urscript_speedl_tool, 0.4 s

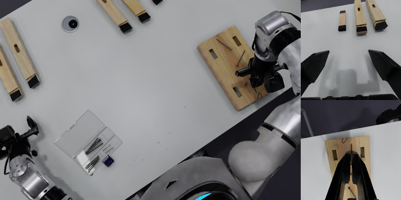R 293 699 167, 14 92 -36, -93 0 -36, 1. L -392 741 55, -48 53 70, 85 10 51, 85. Camera 773, 0 98 18, 100 0 0

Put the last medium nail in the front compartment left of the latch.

speedl(in_tool([-0.051, 0.090, -0.030, -0.11, -0.04, 0.18]), a=5) # right
rq_move(255) # right
speedl(in_tool([0.000, 0.000, 0.000, 0.00, 0.00, 0.00]), a=5) # left
rq_move(0) # left
